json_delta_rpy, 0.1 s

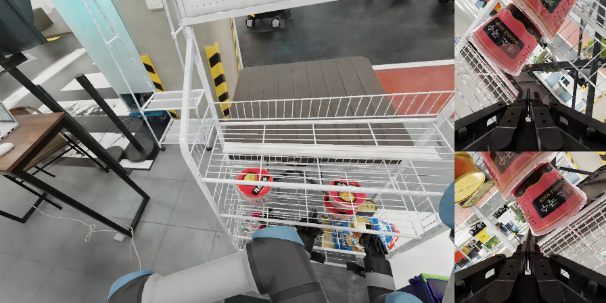R 497 -307 570, 100 -7 1, 5 77 64, 2. L 531 -112 570, 93 -36 2, 27 66 -70, 1. Camera 183 32 1400, 60 26 -75, 18 -97 -19

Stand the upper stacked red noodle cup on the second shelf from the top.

{"right": {"position": {"x": 0.6, "y": -1.0, "z": -0.4}}, "left": {"position": {"x": 0.8, "y": -0.9, "z": 0.1}, "rotation": {"roll": 0.4, "pitch": 0.0, "yaw": -0.3}}}
